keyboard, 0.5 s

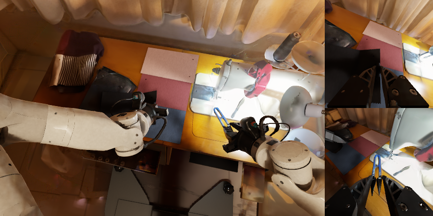R 211 703 231, -32 71 63, 89 0 46, 26. L -40 743 325, 25 73 64, 96 -29 -3, 9. Camera 800, -1 92 40, 100 1 0

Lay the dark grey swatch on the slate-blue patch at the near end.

R> x26 L> d19 f1 s17 e4 l2 x9
